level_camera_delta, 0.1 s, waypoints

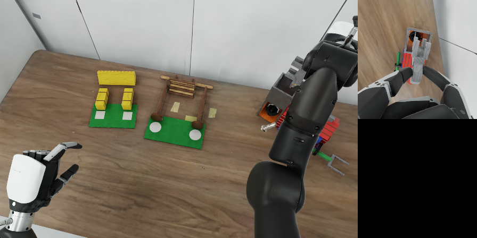R 327 494 416, 3 100 4, 45 -5 89, 13, tips -7 138 176, -4 172 170, -12 129 110, -34 125 105, -51 127 109. L -248 599 217, 61 60 52, 25 -76 60, 47, tips 55 122 171, 51 190 164, 41 132 105, 62 129 97, 78 128 96. Camera 764, 0 88 48, 100 0 0

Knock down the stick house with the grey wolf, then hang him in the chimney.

R495518501501499501487t500499500i500500500 L501500499499501500502t500502500i500499500m500500500r500500500l500500500
